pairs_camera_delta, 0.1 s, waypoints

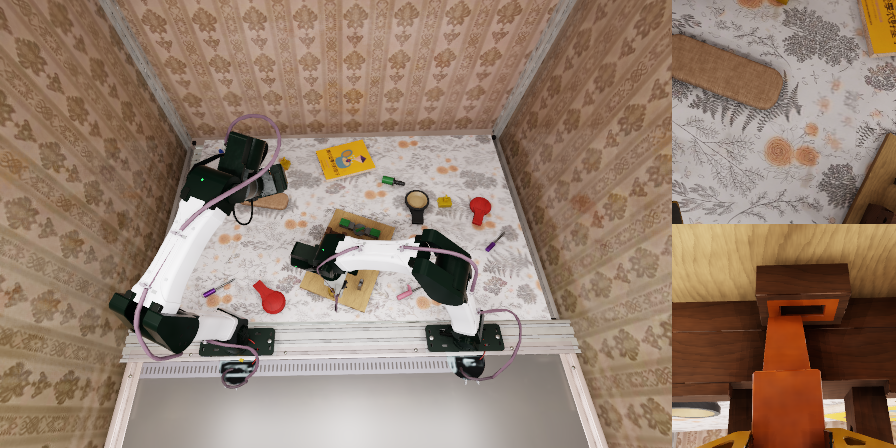R 39 77 953, 28 -15 95, -93 -31 22, 23. L -181 -101 806, 4 -18 98, 97 -24 -8, 78. Camera 958, -3 -49 -87

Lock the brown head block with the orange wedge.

R: position x=-6 y=+2 z=+7 rotation rx=+0.4 ry=-1.0 rz=+0.2 grip=-23 | L: position x=+1 y=+0 z=+0 rotation rx=+0.1 ry=-0.2 rz=+0.0 grip=+1
